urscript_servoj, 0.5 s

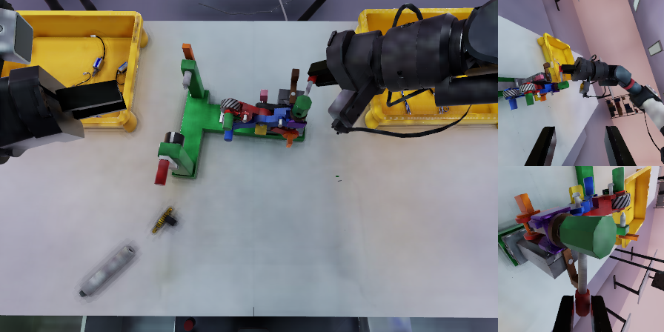R joints -71 -70 71 -92 58 -26 -59, 438 -114 186, 28 69 -66, 24 62 75, 13. L joints 3 71 3 -123 143 37 112, 309 158 323, 37 -90 -22, -31 -34 89, 45. Camera 143 3 602, 29 0 -96, 1 -100 0
servoj([-1.2348, -1.2144, 1.2312, -1.6092, 1.0107, -0.4491, -1.0244]) # right
rq_move(180) # right
servoj([0.0452, 1.2338, 0.0532, -2.1514, 2.4889, 0.6483, 1.9592]) # left
rq_move(2) # left

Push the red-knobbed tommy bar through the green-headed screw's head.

servoj([-1.2372, -1.2262, 1.2466, -1.6398, 1.0258, -0.4268, -1.0023]) # right
rq_move(209) # right
rq_move(0) # left
